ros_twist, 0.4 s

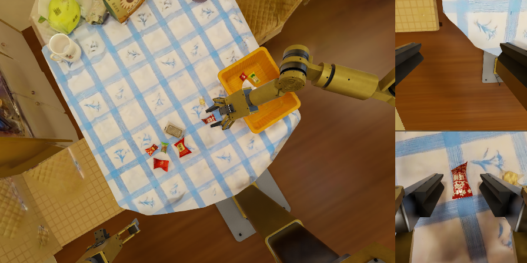R 530 14 33, 11 49 -86, 97 -22 0, 48. L 353 472 136, 1 -3 -100, -4 -100 3, 91. Camera 475 109 908, 4 -2 -100, -51 -86 0

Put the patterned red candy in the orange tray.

right_twist: {linear: {x: 0.002, y: 0.016, z: -0.026}, angular: {x: 0.00, y: 0.00, z: 0.00}}
right_gripper: {position: 0.045}
left_twist: {linear: {x: 0.000, y: 0.000, z: 0.000}, angular: {x: 0.00, y: 0.00, z: 0.00}}
left_gripper: {position: 0.091}
